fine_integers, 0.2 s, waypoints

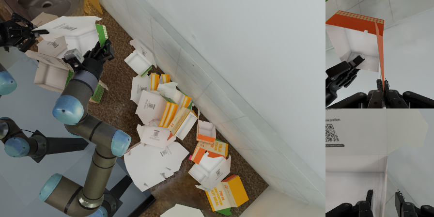R 697 35 767, 78 41 -47, 61 -66 44, 36. L 598 206 811, 74 -66 -12, 67 72 19, 3. Camera 564 -340 1495, 11 9 -99, 62 -78 0
69699,3511,76654,23454,12824,16129,3626,59754,20637,81054,7618,15256,-3990,264

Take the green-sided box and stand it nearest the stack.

66866,2018,78369,23462,12818,16118,3593,59758,20645,81063,7615,15261,-3973,0
